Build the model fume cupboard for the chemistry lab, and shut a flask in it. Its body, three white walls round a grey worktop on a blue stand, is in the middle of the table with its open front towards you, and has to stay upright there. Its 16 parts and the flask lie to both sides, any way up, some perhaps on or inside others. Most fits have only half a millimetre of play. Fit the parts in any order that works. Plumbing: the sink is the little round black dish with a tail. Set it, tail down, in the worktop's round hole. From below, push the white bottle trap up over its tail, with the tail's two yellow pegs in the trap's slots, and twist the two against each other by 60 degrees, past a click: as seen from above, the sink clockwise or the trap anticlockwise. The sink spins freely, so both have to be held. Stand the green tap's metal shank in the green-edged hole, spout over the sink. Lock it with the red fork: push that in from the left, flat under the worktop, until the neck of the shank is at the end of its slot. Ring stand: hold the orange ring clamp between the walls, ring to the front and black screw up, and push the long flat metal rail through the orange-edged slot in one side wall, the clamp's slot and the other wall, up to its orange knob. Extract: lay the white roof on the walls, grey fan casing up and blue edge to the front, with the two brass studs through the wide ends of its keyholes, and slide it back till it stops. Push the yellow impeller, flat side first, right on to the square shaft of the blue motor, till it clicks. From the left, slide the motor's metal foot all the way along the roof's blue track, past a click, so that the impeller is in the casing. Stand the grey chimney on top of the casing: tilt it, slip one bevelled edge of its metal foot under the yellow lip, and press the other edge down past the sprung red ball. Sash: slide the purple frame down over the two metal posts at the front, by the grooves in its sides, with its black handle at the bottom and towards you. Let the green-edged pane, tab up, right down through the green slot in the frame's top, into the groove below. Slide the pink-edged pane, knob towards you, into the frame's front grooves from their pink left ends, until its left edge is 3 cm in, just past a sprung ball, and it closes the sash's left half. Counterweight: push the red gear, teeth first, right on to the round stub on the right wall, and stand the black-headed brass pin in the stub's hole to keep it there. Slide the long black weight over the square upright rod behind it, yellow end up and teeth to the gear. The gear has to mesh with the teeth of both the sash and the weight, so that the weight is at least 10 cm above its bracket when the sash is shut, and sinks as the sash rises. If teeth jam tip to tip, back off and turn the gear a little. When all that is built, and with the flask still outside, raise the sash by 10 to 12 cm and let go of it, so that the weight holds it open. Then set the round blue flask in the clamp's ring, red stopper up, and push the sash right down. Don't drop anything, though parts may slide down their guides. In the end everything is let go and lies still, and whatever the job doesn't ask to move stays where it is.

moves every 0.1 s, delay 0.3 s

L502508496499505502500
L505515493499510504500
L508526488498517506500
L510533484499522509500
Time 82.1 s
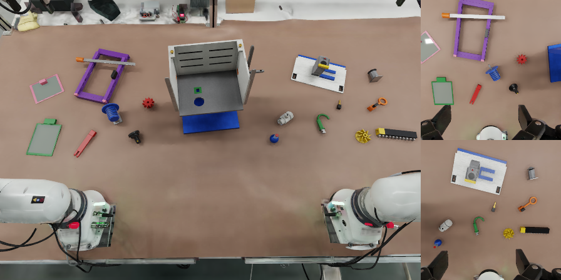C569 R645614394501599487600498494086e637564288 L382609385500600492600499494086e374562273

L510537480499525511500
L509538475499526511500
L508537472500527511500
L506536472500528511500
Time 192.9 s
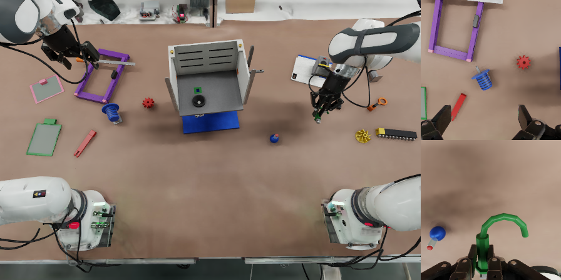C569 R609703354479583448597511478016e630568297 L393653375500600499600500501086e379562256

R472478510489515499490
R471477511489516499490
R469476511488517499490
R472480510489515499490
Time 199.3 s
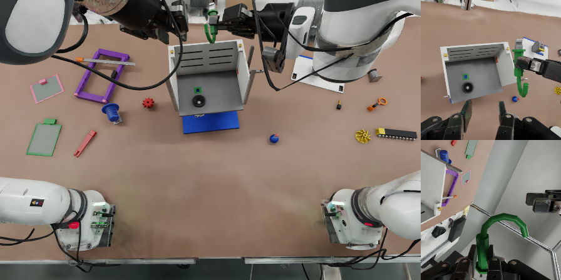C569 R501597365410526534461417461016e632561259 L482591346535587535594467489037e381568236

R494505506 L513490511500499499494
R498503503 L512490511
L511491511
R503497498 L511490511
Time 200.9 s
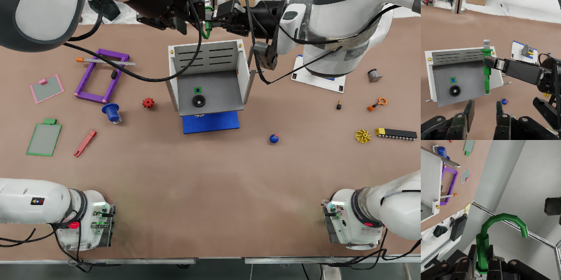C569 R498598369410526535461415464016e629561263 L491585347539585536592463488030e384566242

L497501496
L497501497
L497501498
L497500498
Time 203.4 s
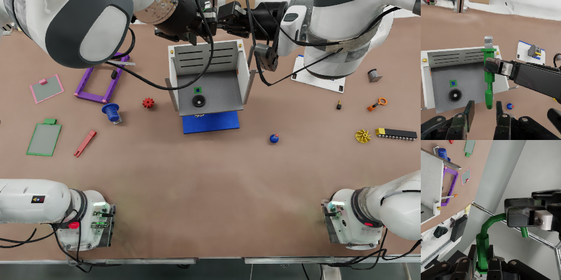C569 R498598368410526535461415464016e630561262 L496598351535586537594467489030e387566244

L508504507
L508504507
L507505506
L505504505
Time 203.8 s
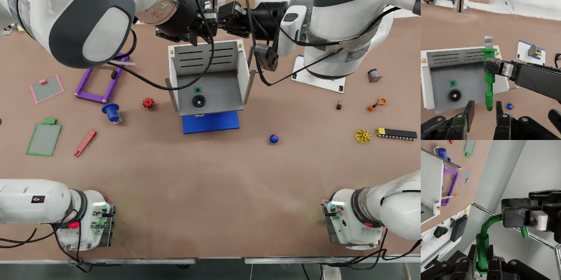C569 R498598368410526535461415464016e630561262 L496598352535586537594467489030e387565245

L503502503
hold
L500498499
L500497498
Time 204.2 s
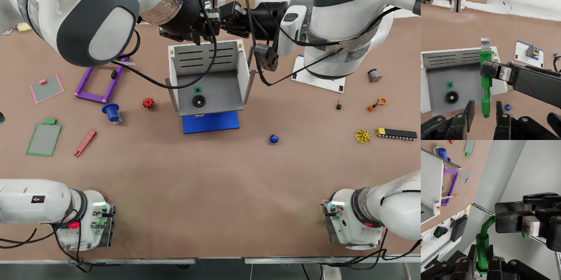C569 R498598368410526535461415464016e630561262 L498600354537585537593465488030e387565247

L500497498
L500497498
L499497498
L499497499
L498498499
L498499499
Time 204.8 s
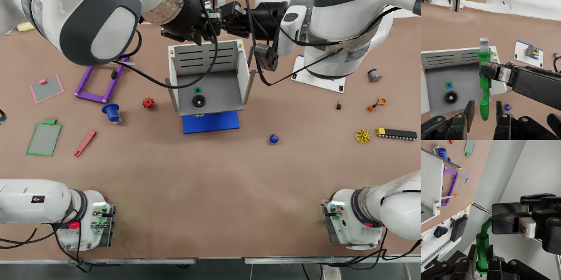C569 R498598368410526535461415464016e630561262 L498600354537585537593465488030e387565248

L498500499
L498500499
L498500499
L498500499500499501470
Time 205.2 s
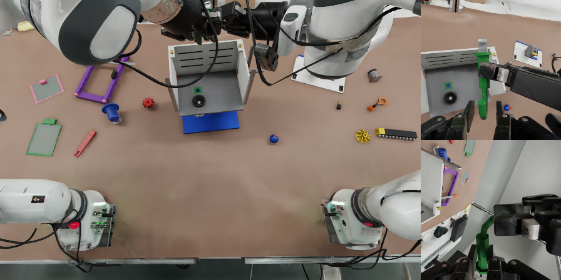C569 R498598368410526535461415464016e630561262 L498599354537585537593465488030e387565248

L498500499500500501470
L498500499500500501472
L499500499500500500488
L499500499500500500492
L499500499500500500492
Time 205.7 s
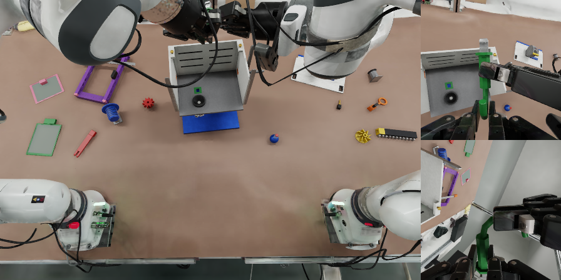C569 R498598368410526535461415464016e630561262 L498599354537585537593465488010e387565248

L499500499500500500492
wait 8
R500501501500500500515
R500501501500500500515
R500501501500500500515
R500501501500500500508
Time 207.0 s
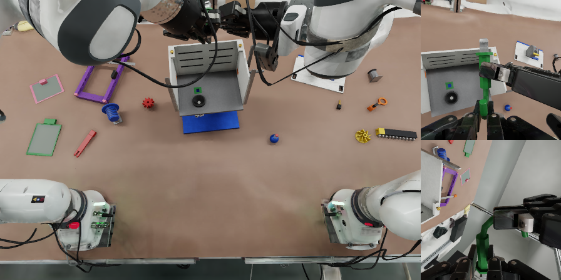C569 R498598368410526535461415464016e630561262 L498599354536585537593465488008e387565247

hold
hold
hold
hold
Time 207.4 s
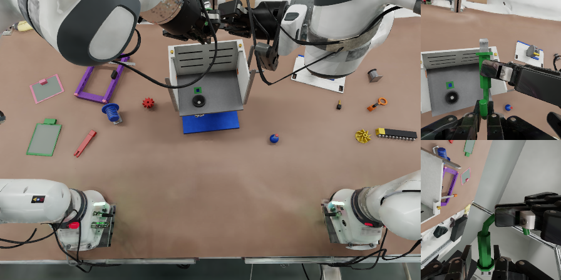C569 R498598368410526535461415464030e630561262 L497600353536586537593465489008e387565247

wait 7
R508499497
R516496494
R525494490
R534491487
R542489482
R548487479
R546489478
R542491480
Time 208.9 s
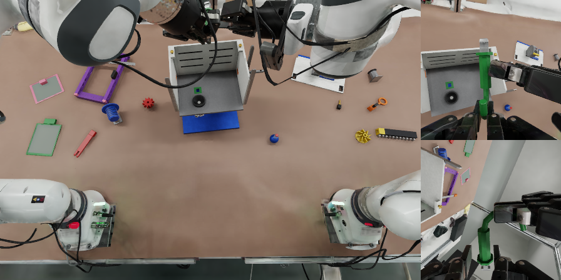C569 R503596367410526535462415464030e633561258 L498599353537585537593465489008e387565247

R535499485502496498500
R530506490504492496500
R530514496508487495500 L499504501501503504492
R531518501511484494500 L499507502501506508492
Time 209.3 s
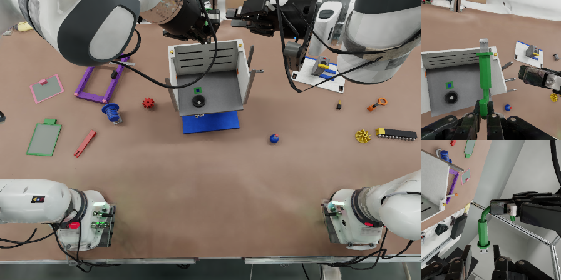C569 R513592363410525534462415462030e639562251 L498599353537585537593465488008e387565247

R533520502514482494507 L497512503502510514492
R533520502515480493507 L497516505503513519492
R532519501516480493509 L498518507504515522492
R530519502516479493500 L501516509503516523492
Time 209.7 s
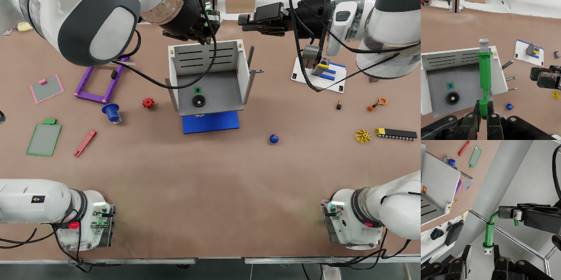C569 R520596362407528523464421450030e642563249 L497601353534586537594470483008e388565248

R528519504516479493505 L503514511502517523492
R526521506516479493500 L503513512502517522492
R524521509516479493505 L504511513501517521492
R522520512516479493500 L503511513501517521492
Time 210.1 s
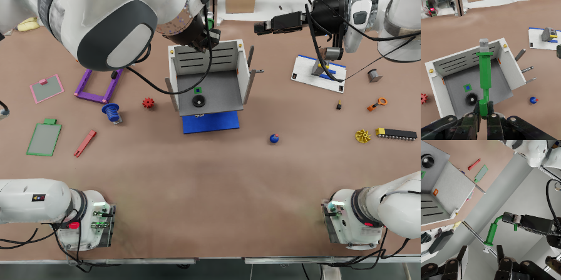C569 R528600362405531509471431434039e643562251 L494607353521590538595490470008e389565250

R522519513516479493505 L503510513501517521492
R522519514515479493500 L503509512501517521492
R523519514515478493505 L504508512501517521492
R523519513516478493500 L504508512501517520492
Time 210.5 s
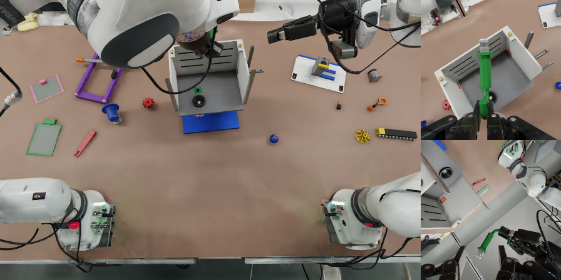C569 R537606361408538494483444419044e643562255 L493613355506592539588513455008e391564259

R523519514516478493505 L505508513500518520492
R524519513516478493500 L505509513500518519492
R524519513516478493505 L506510512500517519492
R525519513516478493500 L508511510500517519492
